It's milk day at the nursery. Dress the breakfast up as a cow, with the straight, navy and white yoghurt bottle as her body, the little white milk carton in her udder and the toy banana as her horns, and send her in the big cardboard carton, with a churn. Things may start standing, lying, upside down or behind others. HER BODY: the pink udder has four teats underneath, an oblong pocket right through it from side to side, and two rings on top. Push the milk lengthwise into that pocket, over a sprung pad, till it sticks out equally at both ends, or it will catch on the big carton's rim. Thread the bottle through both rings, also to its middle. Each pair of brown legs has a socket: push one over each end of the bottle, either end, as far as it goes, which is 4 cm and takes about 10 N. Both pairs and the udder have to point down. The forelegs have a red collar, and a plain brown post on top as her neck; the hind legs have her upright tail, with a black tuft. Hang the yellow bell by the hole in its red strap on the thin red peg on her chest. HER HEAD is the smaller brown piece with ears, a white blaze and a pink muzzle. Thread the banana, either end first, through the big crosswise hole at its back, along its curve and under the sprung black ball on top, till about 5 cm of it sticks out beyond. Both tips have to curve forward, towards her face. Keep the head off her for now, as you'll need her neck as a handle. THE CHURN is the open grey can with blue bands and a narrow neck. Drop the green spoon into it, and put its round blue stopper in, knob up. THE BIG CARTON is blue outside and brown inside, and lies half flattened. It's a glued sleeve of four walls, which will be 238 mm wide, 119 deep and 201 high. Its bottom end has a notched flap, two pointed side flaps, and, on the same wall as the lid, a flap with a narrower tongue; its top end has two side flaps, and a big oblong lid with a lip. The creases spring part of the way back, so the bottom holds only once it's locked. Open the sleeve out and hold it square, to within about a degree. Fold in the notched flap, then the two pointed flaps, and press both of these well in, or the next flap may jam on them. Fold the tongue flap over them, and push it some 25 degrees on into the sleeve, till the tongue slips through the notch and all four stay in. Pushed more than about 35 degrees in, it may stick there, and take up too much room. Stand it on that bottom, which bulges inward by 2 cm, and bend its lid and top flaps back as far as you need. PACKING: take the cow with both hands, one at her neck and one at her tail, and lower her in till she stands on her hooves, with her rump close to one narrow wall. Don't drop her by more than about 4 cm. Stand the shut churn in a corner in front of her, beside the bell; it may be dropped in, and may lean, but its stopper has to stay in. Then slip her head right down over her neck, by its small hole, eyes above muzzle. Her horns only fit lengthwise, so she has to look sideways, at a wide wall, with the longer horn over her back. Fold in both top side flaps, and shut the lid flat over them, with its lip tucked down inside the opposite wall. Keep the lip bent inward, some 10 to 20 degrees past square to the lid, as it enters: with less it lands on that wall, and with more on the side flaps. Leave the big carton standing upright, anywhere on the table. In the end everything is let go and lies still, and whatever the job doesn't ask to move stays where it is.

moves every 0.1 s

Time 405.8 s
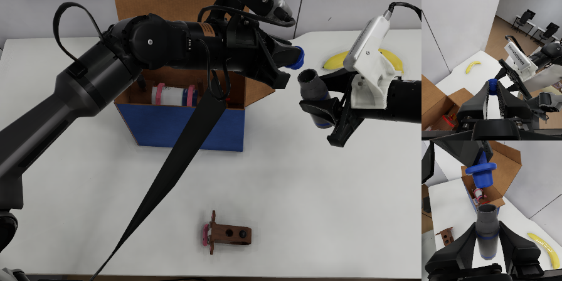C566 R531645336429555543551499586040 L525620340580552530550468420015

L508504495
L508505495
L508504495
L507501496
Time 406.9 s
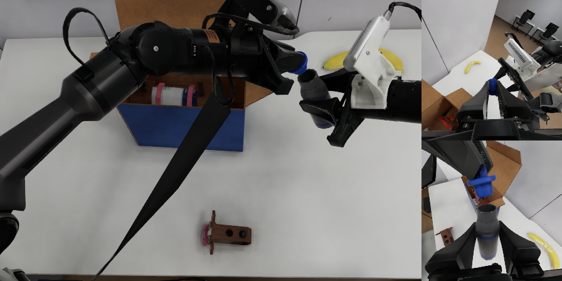C566 R531645336429555543551499586040 L527621339581551529550468420015

L504499497
L503500499
hold
hold
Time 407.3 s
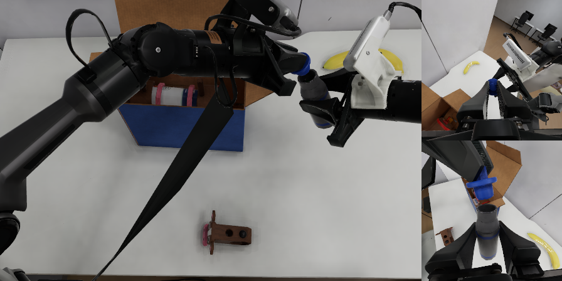C566 R531645336429555543551499586040 L528622339581551529549467420015

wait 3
L501500500
L502501500
L503502500
L503503500
L503503500
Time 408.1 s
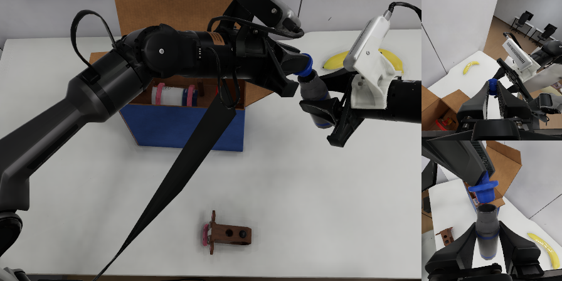C566 R531645336429555543551499586040 L529622339581550529549467419015

L502504499
L502505499
L502506499
L502506499
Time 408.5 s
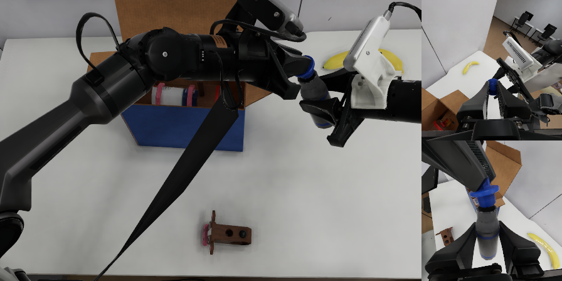C566 R531645336429555543551499586040 L529623338581550529549467419015

L502506498
L501505497
L500505497499501501500
L501504498496502502500
